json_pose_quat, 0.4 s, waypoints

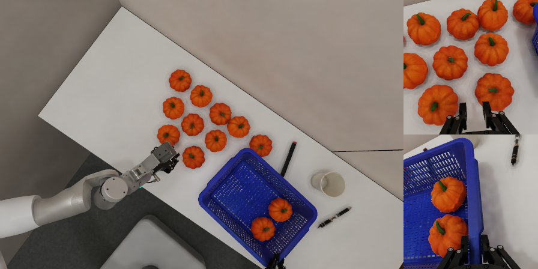R 463 -223 92, 78 19 -59, -6 -92 -38, 17. L 516 268 126, 65 -15 -74, -20 -98 2, 23. Camera 566 191 1012, 6 5 -100, 63 -78 0
{"right": {"position": [0.463, -0.223, 0.092], "rotation": [0.160, -0.886, 0.110, -0.422], "gripper": 0.017}, "left": {"position": [0.516, 0.268, 0.126], "rotation": [0.047, 0.929, -0.092, 0.356], "gripper": 0.023}}

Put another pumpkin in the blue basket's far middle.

{"right": {"gripper": 0.000}, "left": {"position": [0.518, 0.341, 0.112], "rotation": [0.032, 0.930, -0.077, 0.357], "gripper": 0.024}}
